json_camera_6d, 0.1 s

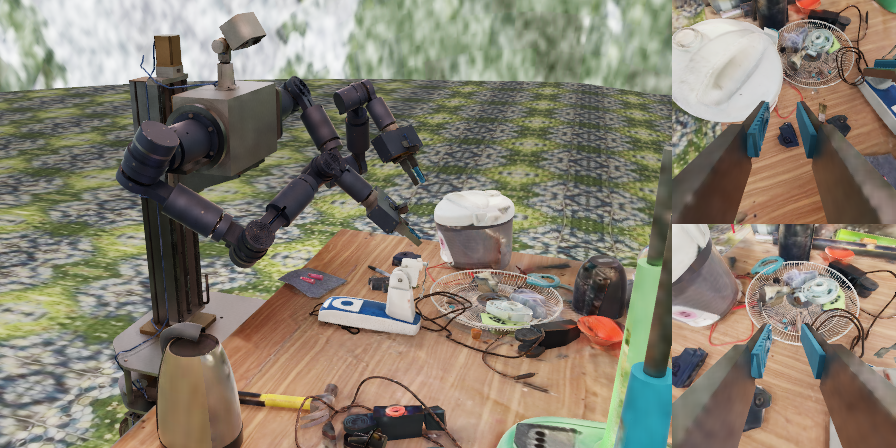R 210 39 1855, 75 63 21, -3 34 -94, 28. L 238 -128 2041, 49 87 -10, -63 27 -73, 26. Camera 846, 0 -94 -34
{"right": {"position": [0.210, 0.039, 1.855], "rotation": [0.664, -0.694, -0.278, -0.033, 0.344, -0.938], "gripper": 0.028}, "left": {"position": [0.238, -0.128, 2.041], "rotation": [0.604, -0.418, -0.678, -0.630, 0.270, -0.728], "gripper": 0.026}}

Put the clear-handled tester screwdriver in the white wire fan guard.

{"right": {"position": [0.209, 0.037, 1.857], "rotation": [0.658, -0.700, -0.278, -0.031, 0.344, -0.939], "gripper": 0.028}, "left": {"position": [0.238, -0.128, 2.041], "rotation": [0.604, -0.419, -0.678, -0.630, 0.270, -0.728], "gripper": 0.024}}
